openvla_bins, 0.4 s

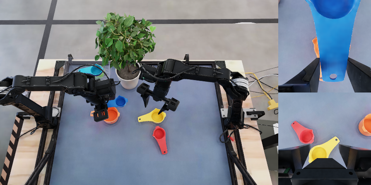R 61 74 912, -25 75 61, -86 -46 22, 62. L -160 58 928, 22 36 91, 25 88 -40, 31. Camera 1027, 1 -42 -91

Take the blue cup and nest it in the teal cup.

128 128 128 128 128 128 200 37 108 130 125 127 139 0
